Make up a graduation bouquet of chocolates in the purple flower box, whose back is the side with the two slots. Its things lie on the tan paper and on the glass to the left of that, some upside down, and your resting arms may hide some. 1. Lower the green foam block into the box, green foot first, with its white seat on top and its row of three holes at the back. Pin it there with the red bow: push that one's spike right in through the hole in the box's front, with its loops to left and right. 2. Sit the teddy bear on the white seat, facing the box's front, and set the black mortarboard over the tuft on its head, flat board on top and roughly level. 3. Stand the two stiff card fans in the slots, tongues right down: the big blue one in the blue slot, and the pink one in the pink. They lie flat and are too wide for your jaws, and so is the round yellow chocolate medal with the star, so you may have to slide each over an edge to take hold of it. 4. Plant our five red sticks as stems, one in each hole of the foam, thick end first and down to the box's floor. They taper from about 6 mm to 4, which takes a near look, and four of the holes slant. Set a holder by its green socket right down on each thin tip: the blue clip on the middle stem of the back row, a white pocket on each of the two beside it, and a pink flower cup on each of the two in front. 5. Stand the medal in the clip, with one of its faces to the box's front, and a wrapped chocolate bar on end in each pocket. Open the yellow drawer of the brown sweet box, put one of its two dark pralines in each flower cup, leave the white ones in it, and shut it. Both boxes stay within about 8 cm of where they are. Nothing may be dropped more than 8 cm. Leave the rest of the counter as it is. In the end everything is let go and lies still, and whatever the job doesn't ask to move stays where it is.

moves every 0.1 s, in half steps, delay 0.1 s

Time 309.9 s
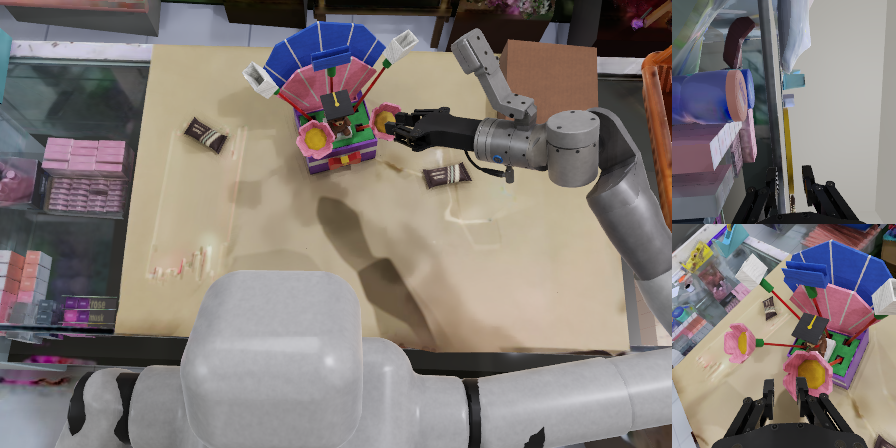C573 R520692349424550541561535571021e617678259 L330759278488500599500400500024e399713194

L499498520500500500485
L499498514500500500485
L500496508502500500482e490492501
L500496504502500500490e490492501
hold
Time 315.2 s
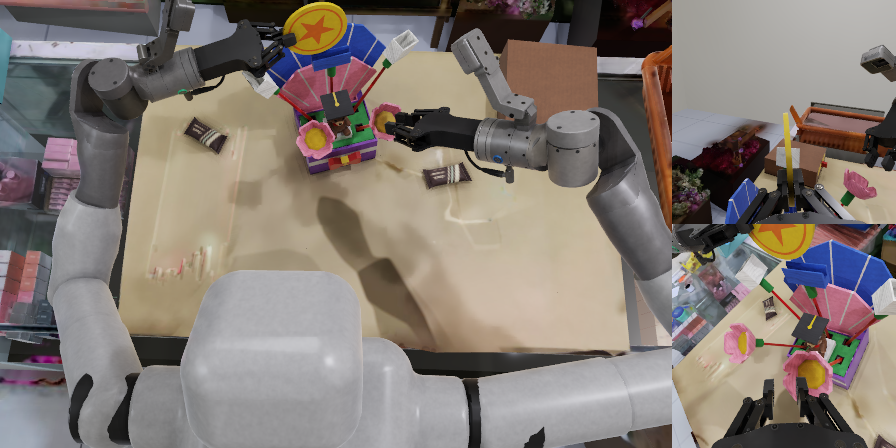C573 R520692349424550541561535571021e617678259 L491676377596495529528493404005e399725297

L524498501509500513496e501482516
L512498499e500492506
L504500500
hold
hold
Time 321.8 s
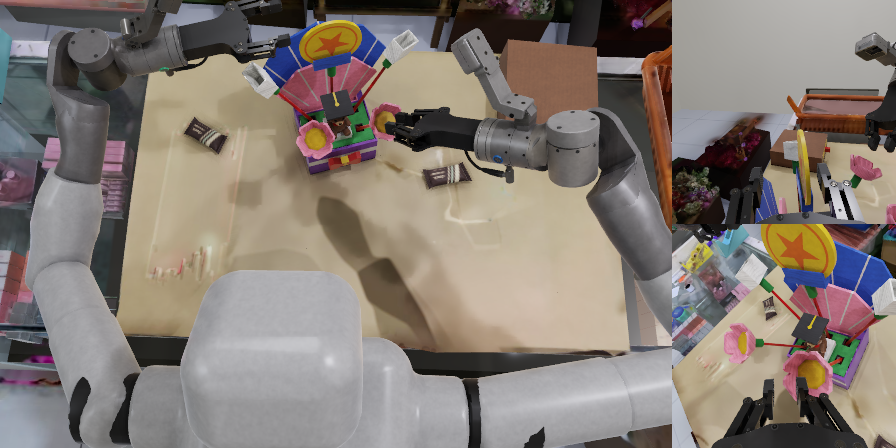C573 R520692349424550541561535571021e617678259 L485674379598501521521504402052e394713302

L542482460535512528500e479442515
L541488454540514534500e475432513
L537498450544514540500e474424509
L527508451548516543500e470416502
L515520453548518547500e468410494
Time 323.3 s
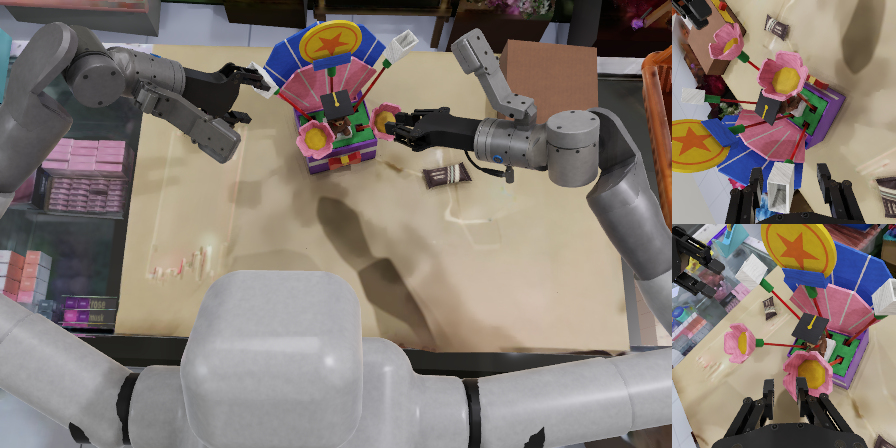C573 R520692349424550541561535571021e617678259 L468694357559577524441561448052e374665287

L443522489507504518500e484486463
L456516492505504514500e487490473
L472510495504502508500e493496484
L488502497e496498492
L496500498
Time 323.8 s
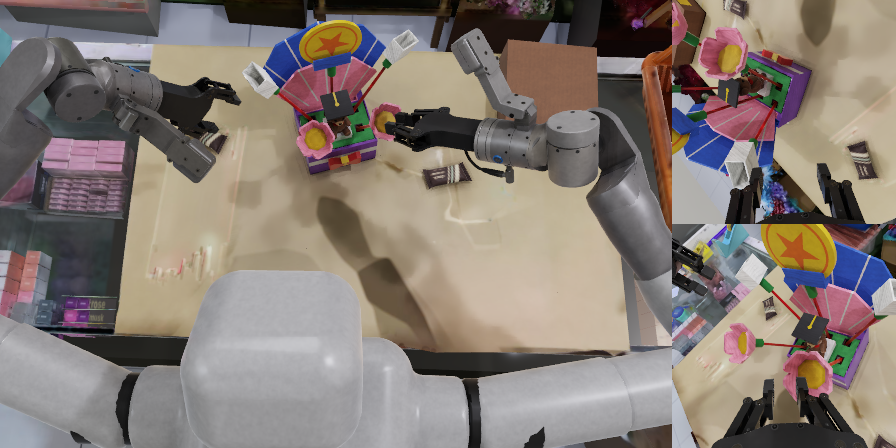C573 R520692349424550541561535571021e617678259 L459698356552582526434557451052e371662281

hold
hold
hold
L500514504496498504500e506496508
L497548520487492511500e521484527
L492592538479484523500e541472552
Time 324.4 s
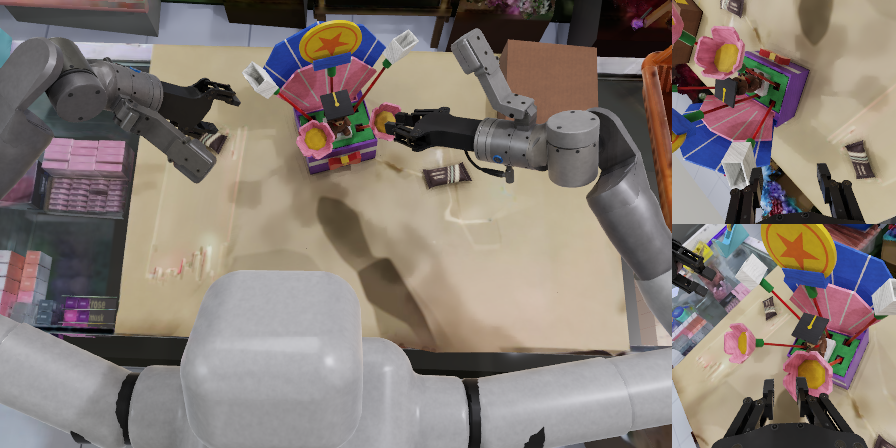C573 R520692349424550541561535571021e617678259 L459701357548584524433553448052e375660285

L479630547472476535500e562464571
L465648550472472545500e582462582
L447650549475470553500e594466583
L433632547483470555500e600474577
L430604540491476554500e595482563
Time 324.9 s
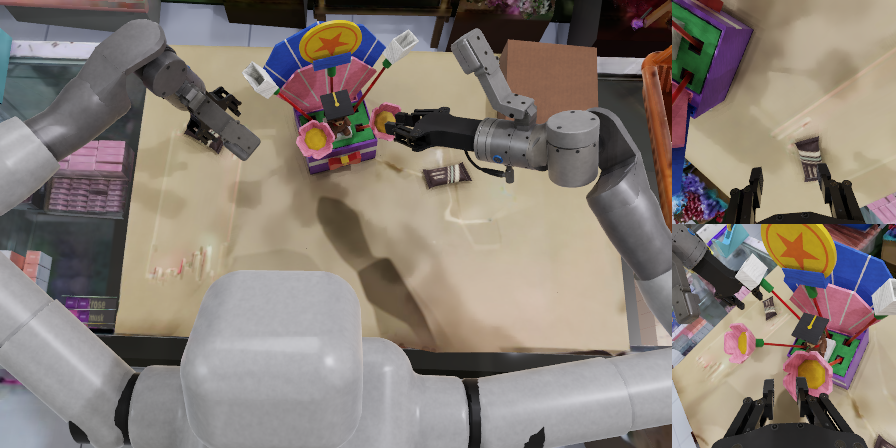C573 R520692349424550541561535571021e617678259 L449735369508599512436514424052e391652300

L438572533498482544500e578490546
L461540522499488528500e551496529
L481516511499496512500e521500511
L496504504
hold
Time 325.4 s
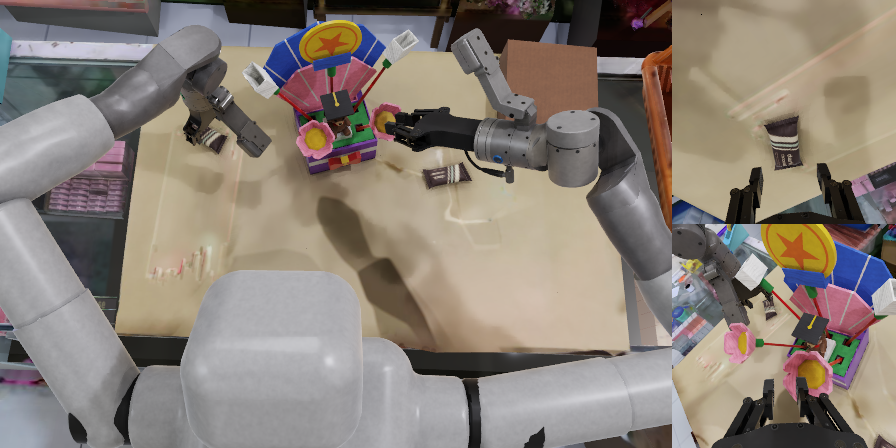C573 R520692349424550541561535571021e617678259 L440744374486598510441500419052e403651308

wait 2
L498512502500498500500
L498524504
L498532506500496500500
L498532504500494500500
L498530504
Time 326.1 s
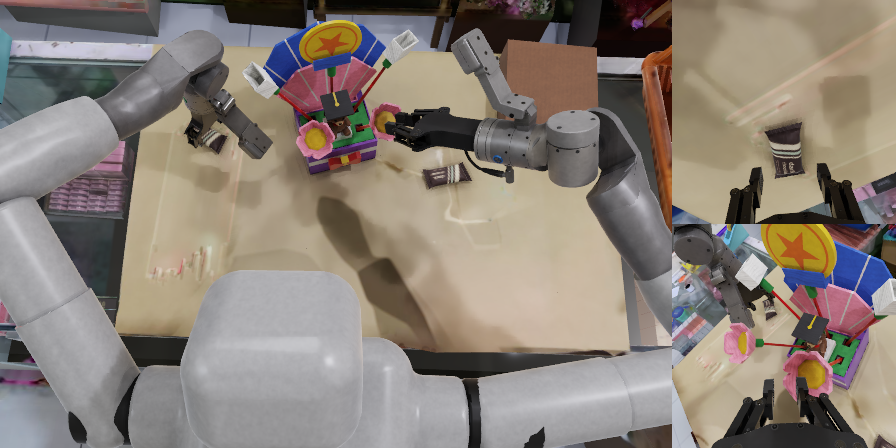C573 R520692349424550541561535571021e617678259 L440749374485598510443500418052e404653309

L496530504
L496530504
L494530504500498500500
L496526504
L496524504
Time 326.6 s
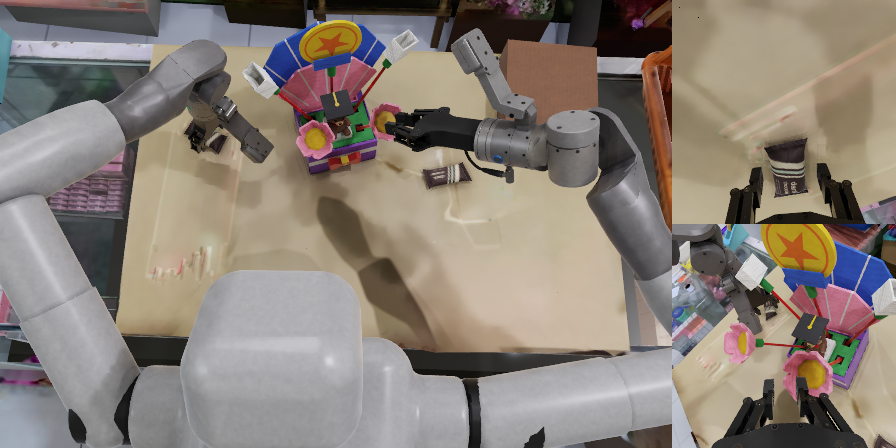C573 R520692349424550541561535571021e617678259 L439756375486598510444500417052e404656311

L496524504e492524506
L496516502500498500485e490520503
L500506498500498498485
L502500500500500498474
L502500500500500500482
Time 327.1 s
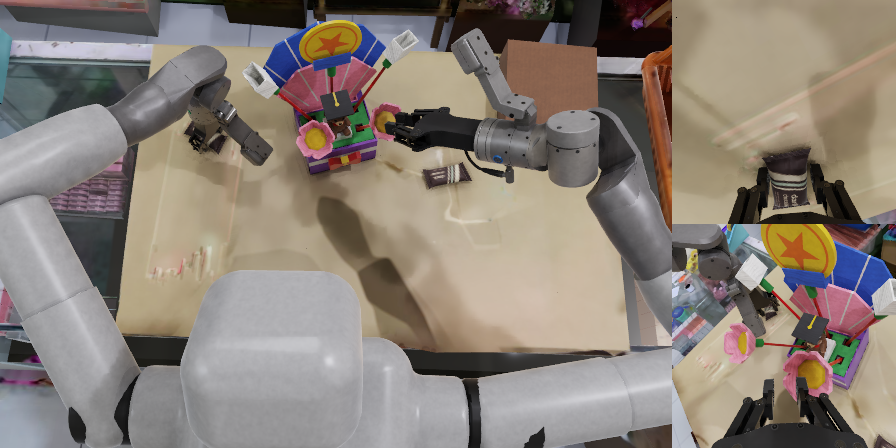C573 R520692349424550541561535571021e617678259 L439759375485598510445500417036e404659312

L502500500500500500487
L502500500500500500487
L500500500500500500487
L502480500
L504460500500498498490
L544440498499494482490
L581432492500488470490
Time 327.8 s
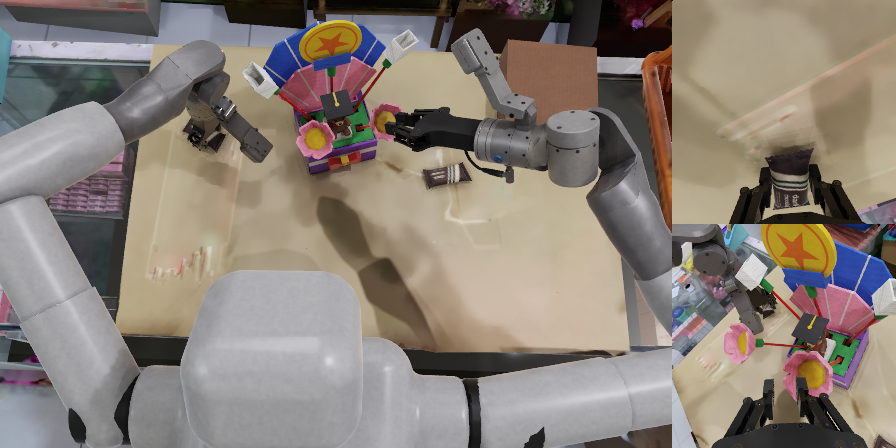C573 R520692349424550541561535571021e617678259 L442753375489599509447502415035e403657311

L558454497501492480490
L518482501500498494490
hold
hold
hold
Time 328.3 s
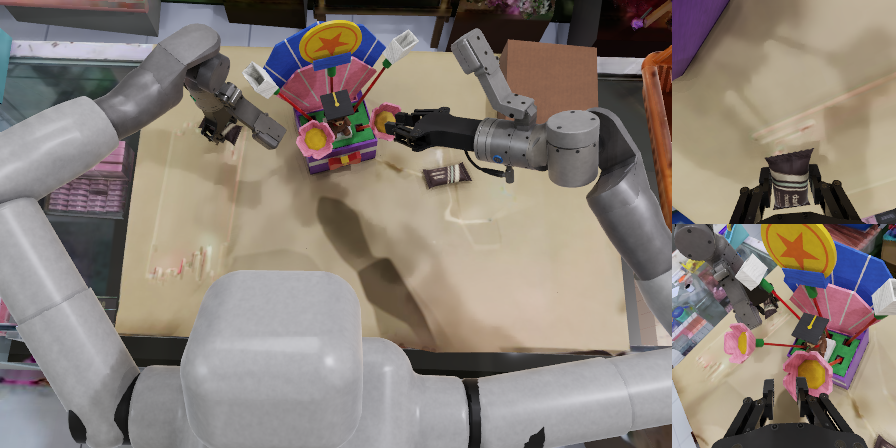C573 R520692349424550541561535571021e617678259 L449748374498600509450506414035e400656309

hold
L504496494500502494490e490500493
L509486482497502482490e469498482
L516470467494502464490e442500463
L526448457495502448490e421502446
L539422448497504436490e408508427
L549394443502504426490e405518413
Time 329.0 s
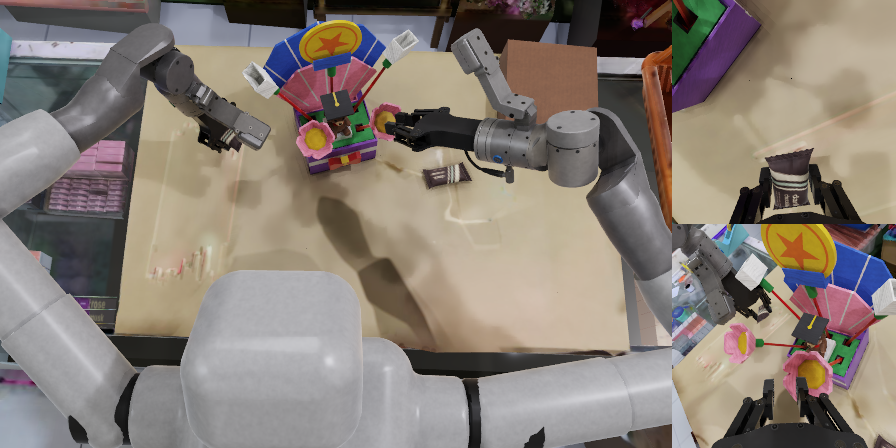C573 R520692349424550541561535571021e617678259 L456738365534594503452520414035e388658299

L553366441506504418490e407528403
L547346442512504419490e417538399
L535340446516504423490e431544404
L523348449516504433490e448544417
L510378458515502447490e465536434
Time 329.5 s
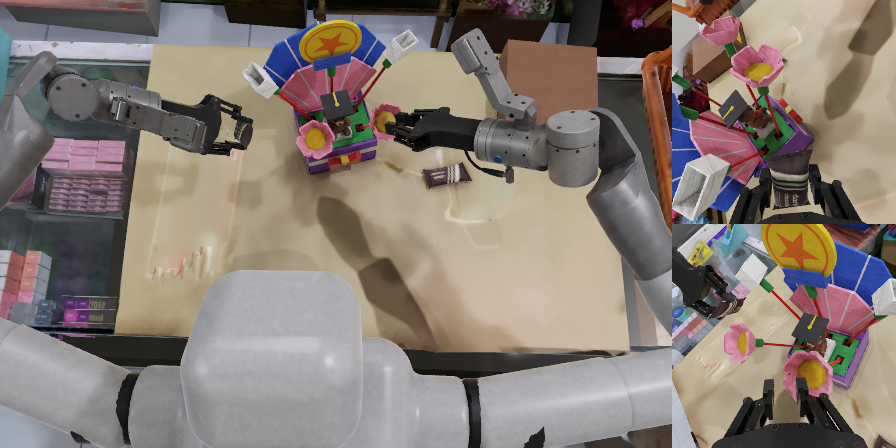C573 R520692349424550541561535571021e617678259 L467701351586550507475554419035e369665279

L505422474510500468490e480524459
L501470488505500488490e493510484
L502492496
hold
hold
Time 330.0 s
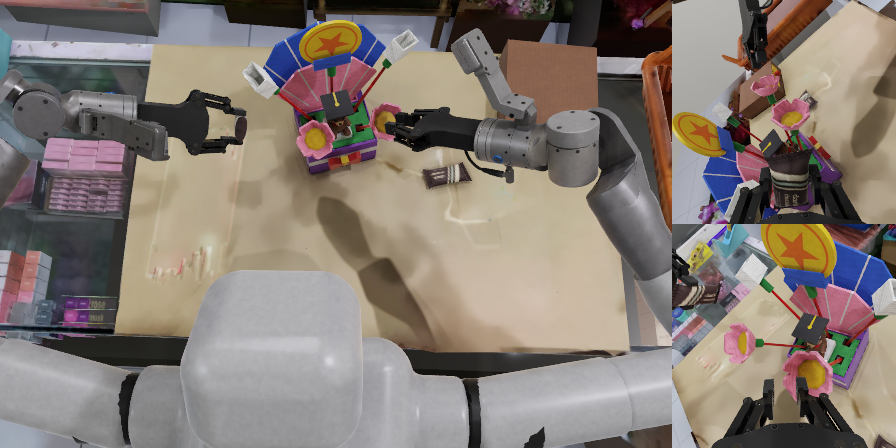C573 R520692349424550541561535571021e617678259 L467691347592538509483560422035e365669272

hold
L504496498496498496490e500502500
L516486499491496481490e498510502
L530472504482492465490e498518504
L534460510473488450490e498526504
L525454521467482442490e496532502
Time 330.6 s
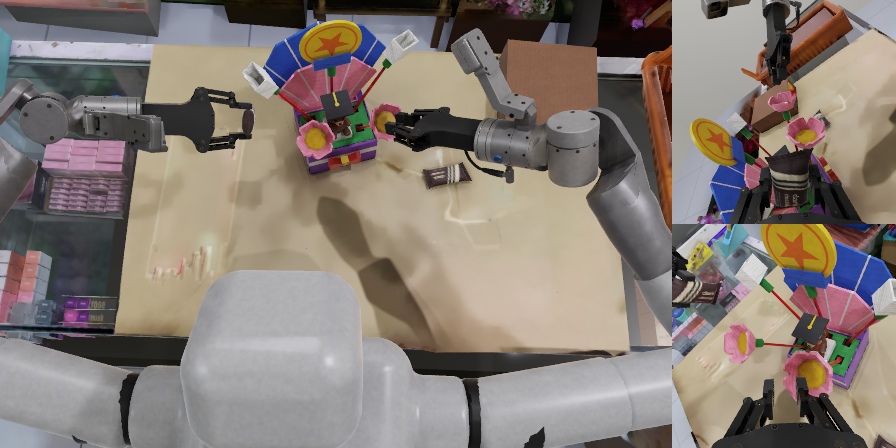C573 R520692349424550541561535571021e617678259 L472685349598516511501553415035e365672272

L508458538459476438490e496534498
L487470553453470437490e496534496
L468488566451466443490e494534492
L456506568453466449490e497530490
L453520562458470460490e496524492
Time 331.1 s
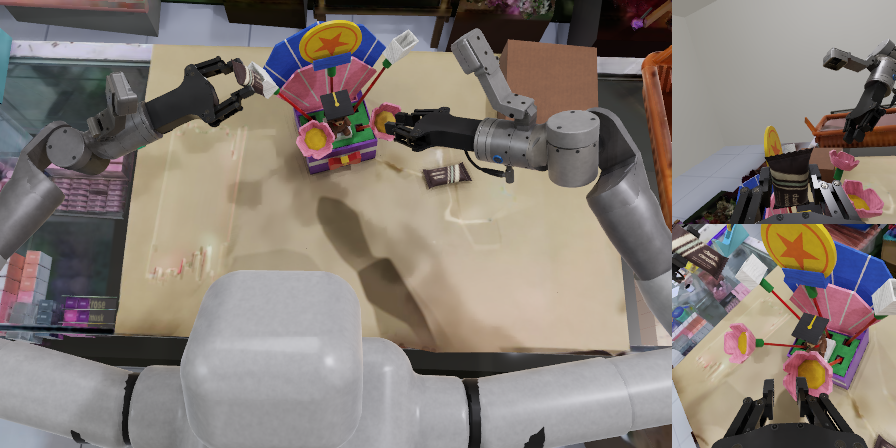C573 R520692349424550541561535571021e617678259 L468676364587474541543505410035e364679271

L457530548466478470490e496518492
L472522529479486483490e498510494
L489512509492494494490e500504498
hold
hold
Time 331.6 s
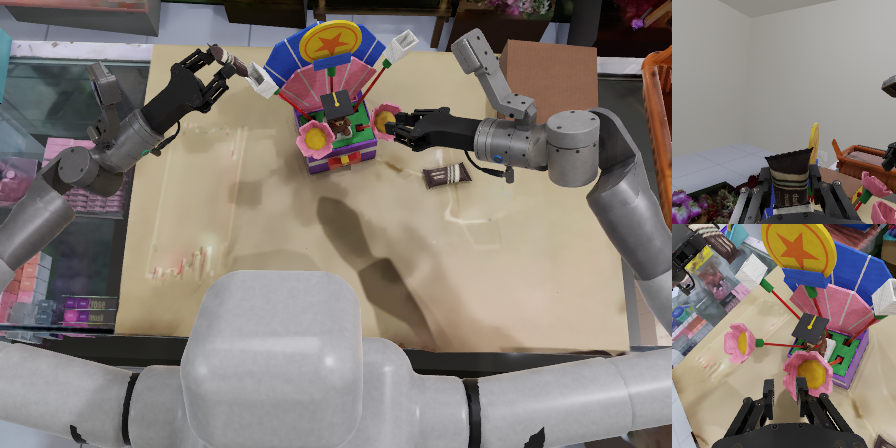C573 R520692349424550541561535571021e617678259 L462680370578470555552484416035e364682270

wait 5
L502502500
L502504502
L504506502
L504506502498500502490
L502504502
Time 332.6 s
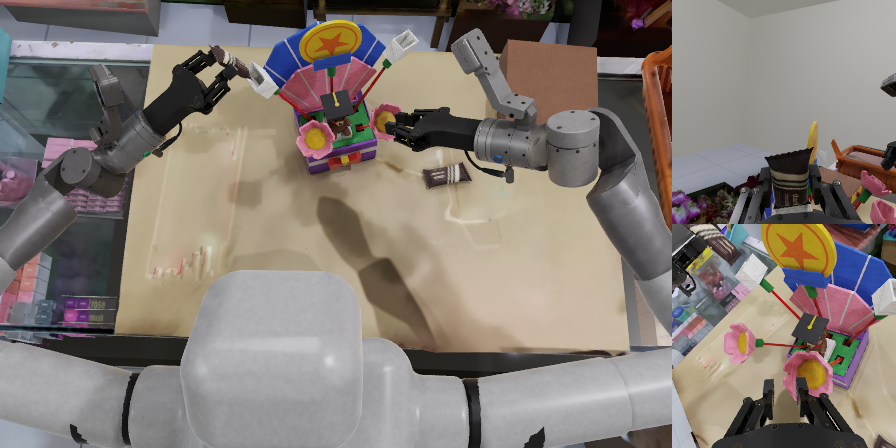C573 R520692349424550541561535571021e617678259 L462681370578470555552483416035e364682270

L502502502
L502502502
L504504502
L502506502
L502506502
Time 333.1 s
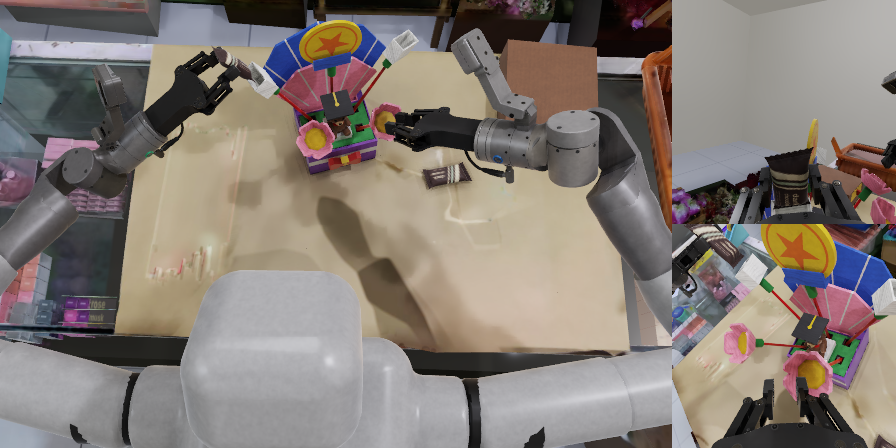C573 R520692349424550541561535571021e617678259 L463682370578471555552483416035e364682271

L502506504
L502506504
L502506504
L502506504
L502506504
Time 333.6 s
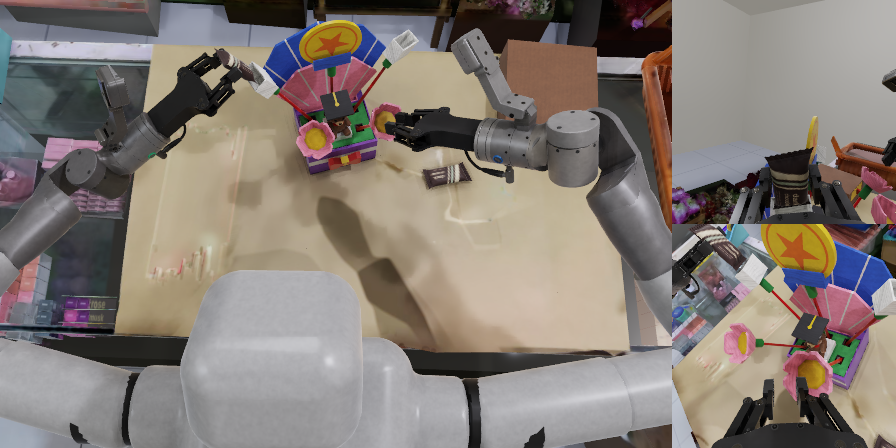C573 R520692349424550541561535571021e617678259 L464683371578471555552483416035e364682271

L502506504
L502506502
L502506502
L502506502
L502506504
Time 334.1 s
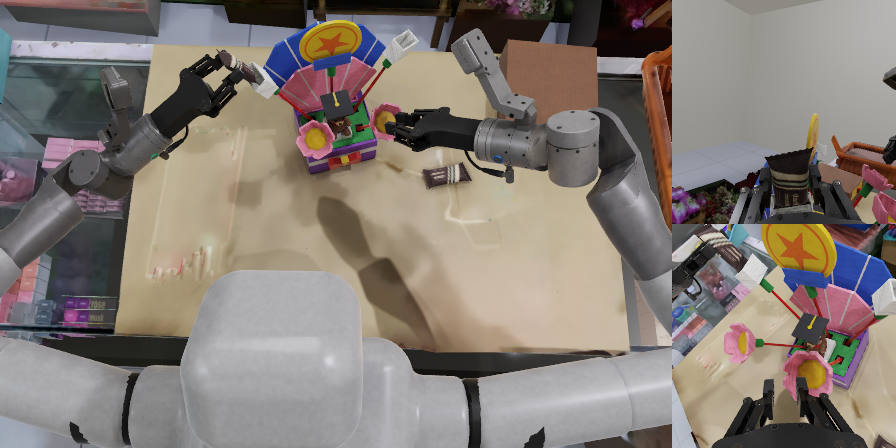C573 R520692349424550541561535571021e617678259 L464684371578471555552483416035e364683272

L502506504
L502504504
L502504502
L502506502
L502508502
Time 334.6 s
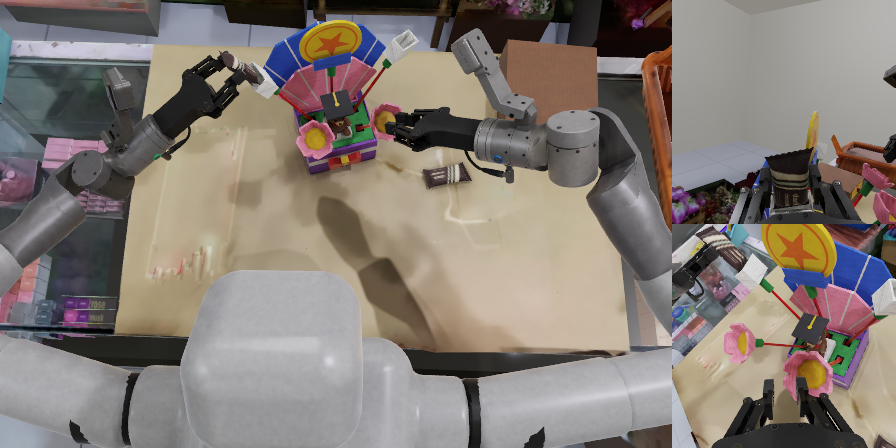C573 R520692349424550541561535571021e617678259 L465685371578471555552483416035e365683273

L502506504
L502506504
L502506504
L502504502
hold
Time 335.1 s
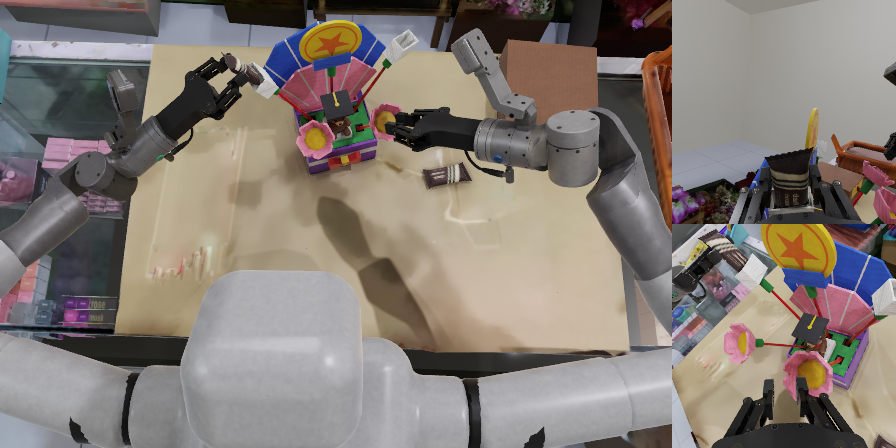C573 R520692349424550541561535571021e617678259 L465687371578471555552483416035e365683274

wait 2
L504510504
L510518505
L510520505
L508516502
L502510502500502500518
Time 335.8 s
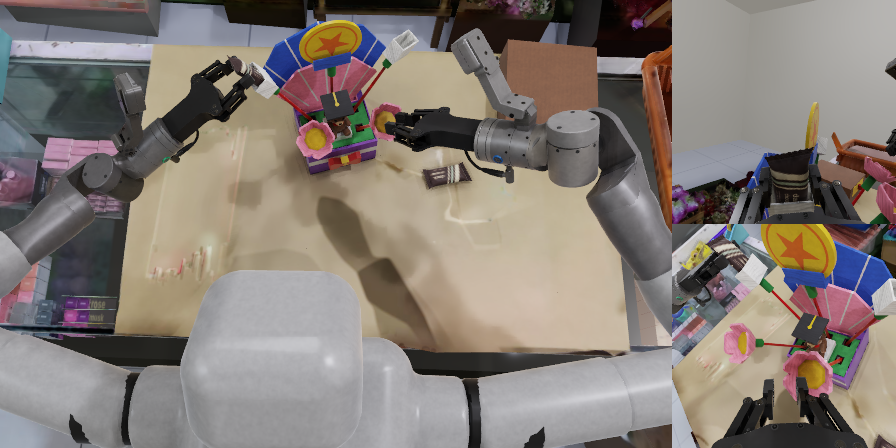C573 R520692349424550541561535571021e617678259 L467690372578471555552484416035e366684276

L498506502500502500518
L498502504500500500514
hold
L490504495
L481506489
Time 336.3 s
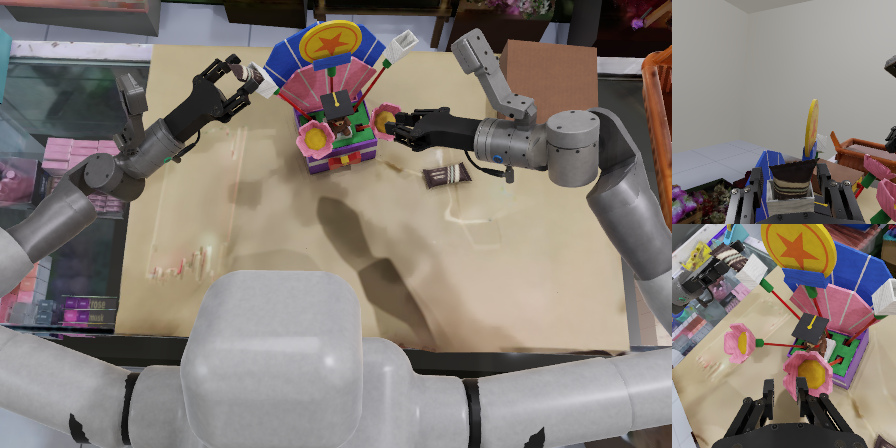C573 R520692349424550541561535571021e617678259 L467690371579471554552484416052e366684275

L477504485
L477500483
L479500483
L481500485
L485500487
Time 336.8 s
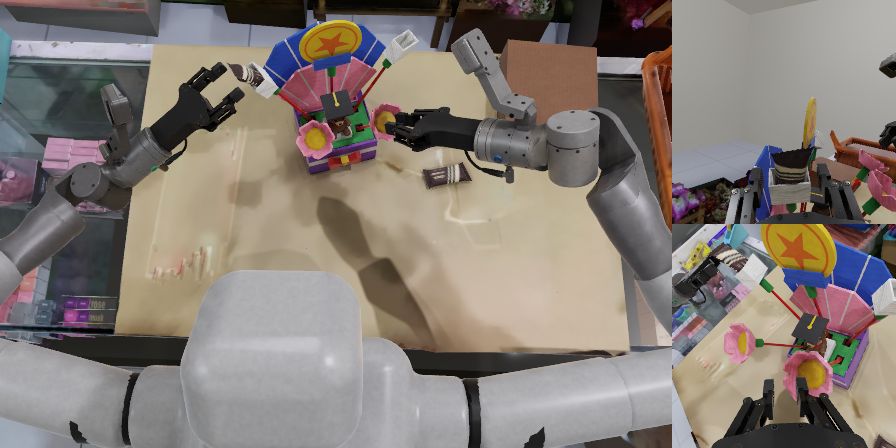C573 R520692349424550541561535571021e617678259 L461691368579470554552484416052e364683269

L467478474
L448456461
L461462474
L486482491
L502496498
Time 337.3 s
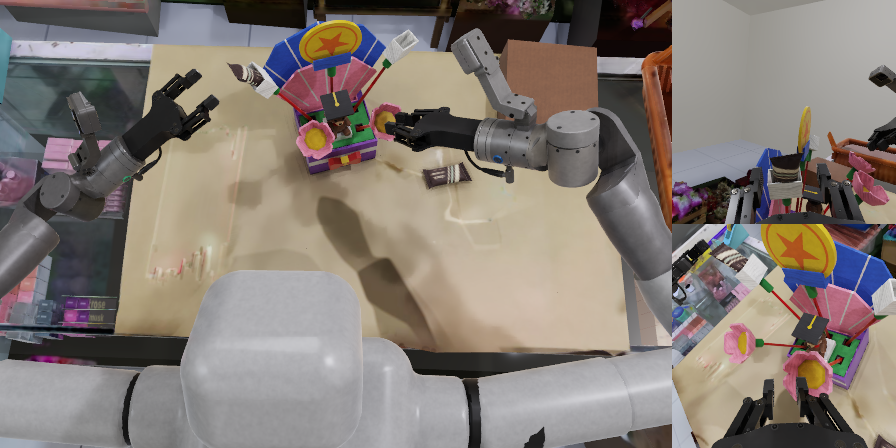C573 R520692349424550541561535571021e617678259 L454686362579471554552483416052e362683259

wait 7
R502500506e500500500
R511500523506500500500e500496502
R524502543514500501500e500492504
R537506558518500499500e498490506
R547516559518496495500e498486508
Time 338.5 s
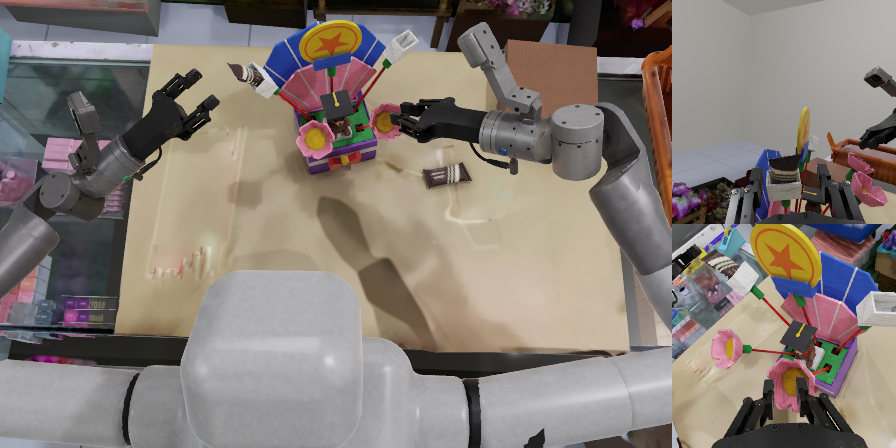C573 R524693356424547545561529574021e617677260 L454685362579471554552484416052e362683259

R553526551519492489500e498484508
R558536541517490483500e498484508
R557540527513488483500e498484506
R547536515507490484500e498488504
R534524508505494488500e498492502
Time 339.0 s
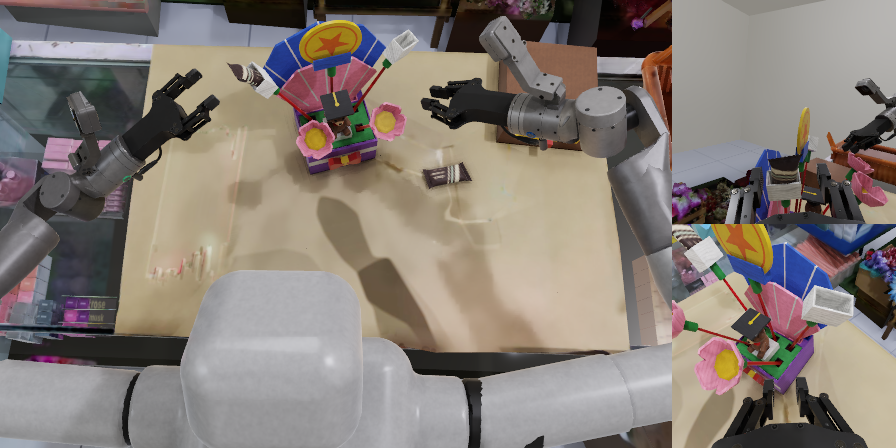C573 R537702364426551544556511582021e616674261 L454685362579471554552484416052e362683259

R512508505502496496500e500496502
hold
hold
hold
hold
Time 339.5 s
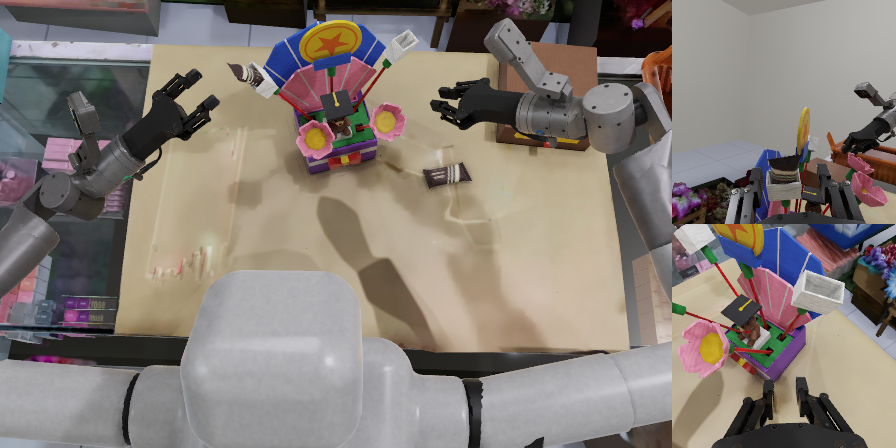C573 R539703365426552543555509583021e616672263 L454685362579471554552484416052e362683259

R498508502502498496500e498498506
R496530508505488490500e493490524
R491562512507472480500e485478547
R502596506506460466500e474468567
R520622493502450454500e466460574
R553632479499442444500e458454574
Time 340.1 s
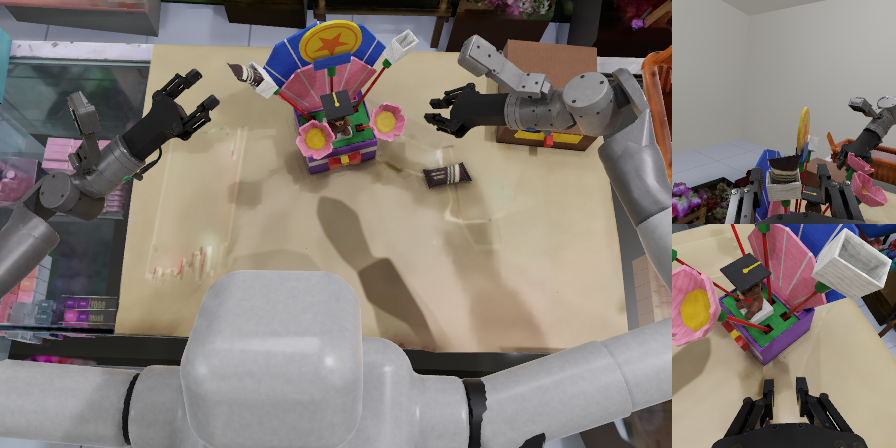C573 R539722365430567525529495596021e611667272 L454685362579471554552484416052e362683259

R588628467493440438500e454452568
R614602462489448439500e455456556
R612566468489460447500e462462540
R581532482492476466500e475476525
R534510496497490486500e489490511
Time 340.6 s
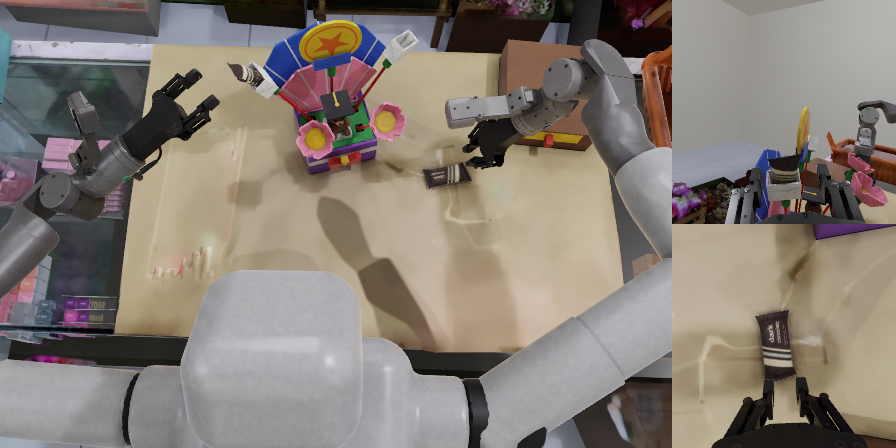C573 R562744356464593495485500599021e603659285 L454685362579471554552484416052e362683259

R508502500
hold
hold
hold
R494510500500500500532
R488520497500498500532
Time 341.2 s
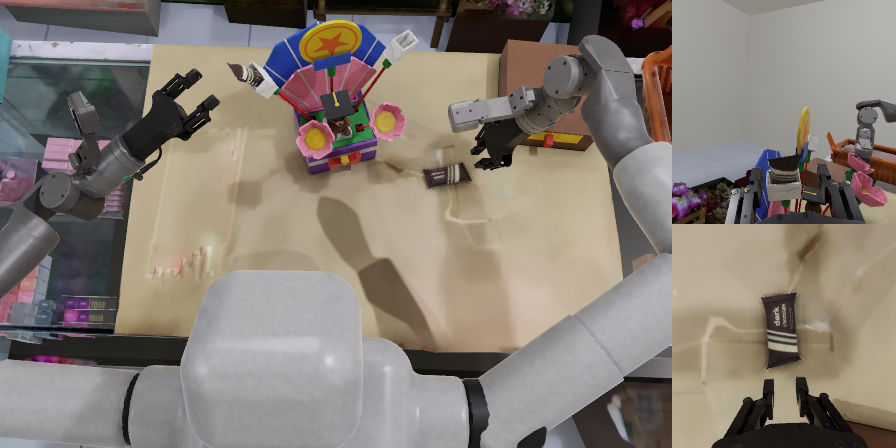C573 R563745357465593495484500599031e602658286 L454685362579471554552484416052e362683259

R486526495498496500521
R486528495498496500505e504526506
R486528497e506530506
R486526495
R488526497
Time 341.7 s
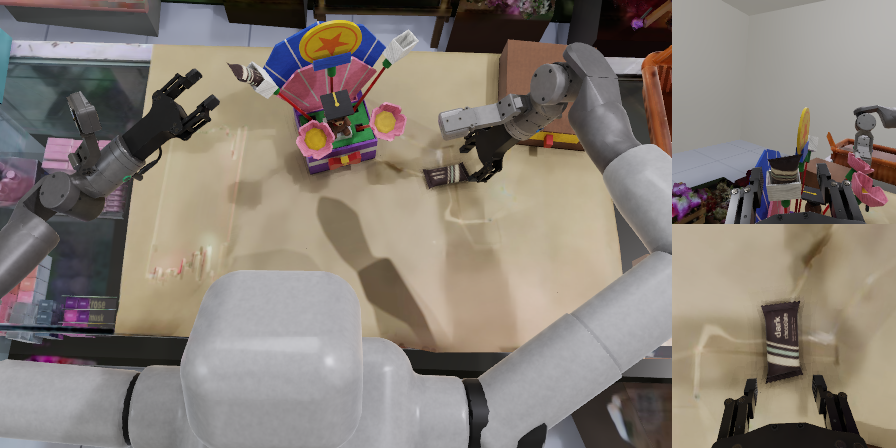C573 R560751356465594493482500598052e602662288 L454685362579471554552484416052e362683259

R488528497
R486530495500498500500
R490520495
R492520496
R492524498
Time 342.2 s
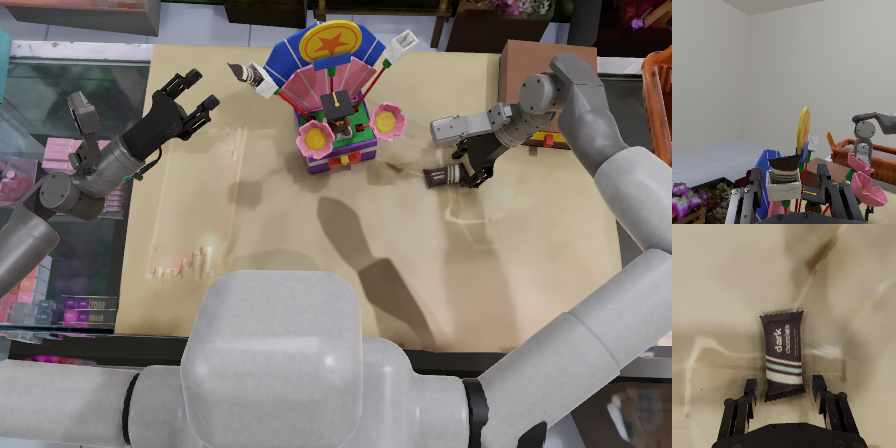C573 R557756356465594494481500598052e601664289 L454685362579471554552484416052e362683259

R494518496498500500485e502518504
R496508498498500500485e504516500
R498502500500500502474
R500502500500500500482
R502502498500500500486
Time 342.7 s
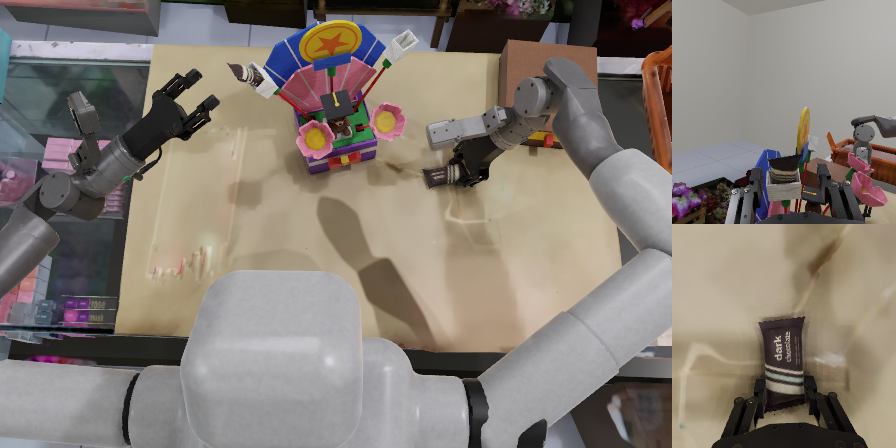C573 R556758355465593493481500598036e602666290 L454685362579471554552484416052e362683259

R502502498500502500487
R502502500500502500487
R502482502
R502462504
R504440544516492499490
R508432581528484498490
